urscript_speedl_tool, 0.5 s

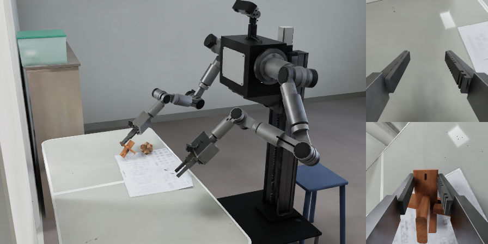R -290 784 1849, -67 60 -44, -4 56 83, 27. L -16 712 1402, -71 69 -16, -14 9 99, 44. Camera 864, 0 34 94, 100 0 0

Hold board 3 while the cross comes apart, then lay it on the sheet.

speedl(in_tool([-0.067, -0.125, 0.004, 0.40, -0.26, -0.47]), a=5) # right
rq_move(255) # right
speedl(in_tool([0.000, 0.000, 0.000, 0.00, 0.00, 0.00]), a=5) # left
rq_move(137) # left
